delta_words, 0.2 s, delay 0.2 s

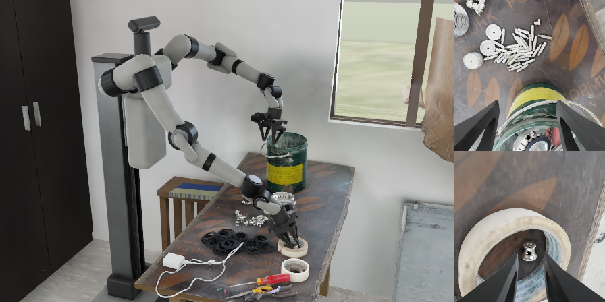R 230 895 1537, 47 88 -8, 85 -47 -24, 24. L 171 662 1942, -16 98 -13, -64 0 77, 55. Camera 924, 0 34 94, 100 0 0

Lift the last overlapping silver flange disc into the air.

R right 1 up 13 away 3 ccw 1 open 1 L right 0 tipaway 0 open 1
